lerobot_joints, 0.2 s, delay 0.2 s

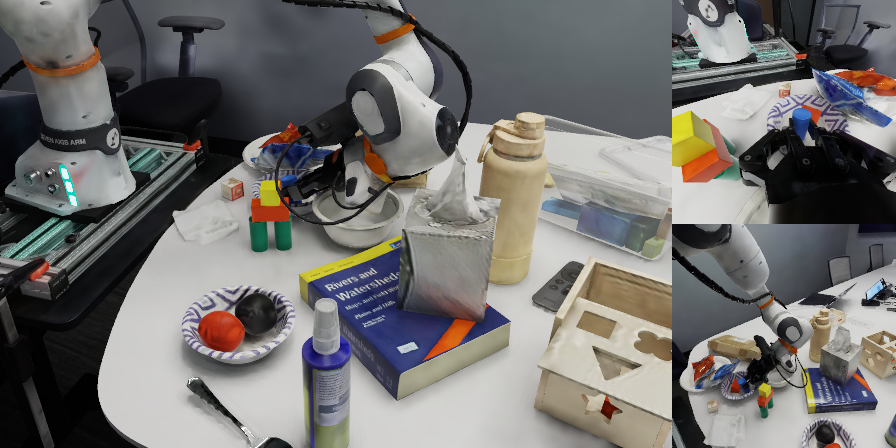R joints 22 41 -17 -114 29 95 2, 333 117 46, -81 27 -53, 32 95 -1, 29. Camera 689 -820 577, -24 82 -52, 96 28 0
{"j1.pos": 22.3, "j2.pos": 41.1, "j3.pos": -17.4, "j4.pos": -114.3, "j5.pos": 29.3, "j6.pos": 94.7, "j7.pos": 2.0, "grip.pos": 34}

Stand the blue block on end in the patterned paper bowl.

{"j1.pos": 22.3, "j2.pos": 41.1, "j3.pos": -17.4, "j4.pos": -114.3, "j5.pos": 29.3, "j6.pos": 94.7, "j7.pos": 2.0, "grip.pos": 54}
